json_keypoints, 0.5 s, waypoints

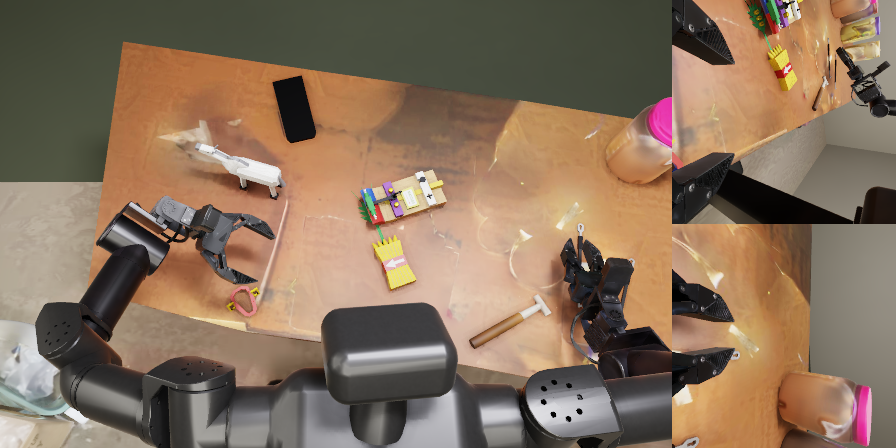R 381 -526 75, 86 -11 -50, -13 -99 0, 32. L 331 192 129, -30 -81 -50, -94 35 0, 99. Camera 13 58 1315, 32 -1 -95, -1 -100 1
{"right": {"points": [278.0, -512.3, 135.1, 384.1, -500.1, 74.6, 377.3, -551.6, 74.6]}, "left": {"points": [367.2, 289.3, 189.4, 275.2, 212.9, 128.9, 387.0, 171.4, 128.8]}}

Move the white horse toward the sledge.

{"right": {"points": [266.9, -544.5, 126.1, 374.0, -536.1, 66.6, 365.3, -587.7, 66.7]}, "left": {"points": [369.4, 289.1, 191.1, 277.4, 213.1, 129.9, 389.6, 171.4, 130.3]}}
